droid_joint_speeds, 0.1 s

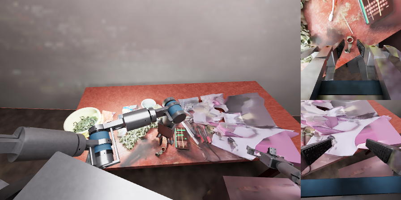R joints 111 -75 -87 -78 19 53 -9, 626 -402 104, 74 1 -68, 2 -100 1, 92. L joints -126 -108 138 -53 -16 91 -37, 493 96 64, 0 0 -100, -22 -98 0, 37. Torso joints 110. Base. Head 21 43. Camera 47 20 855, 68 25 -68, 35 -94 0

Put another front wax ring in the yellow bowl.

[0.00, 0.00, 0.00, 0.00, 0.00, 0.00, 0.00, 0.02, 0.08, 0.03, 0.00, 0.04, 0.06, -0.13, -0.12, 0.55, 0.000, 0.000, 0.000, 0.00, 0.00, 0.00]
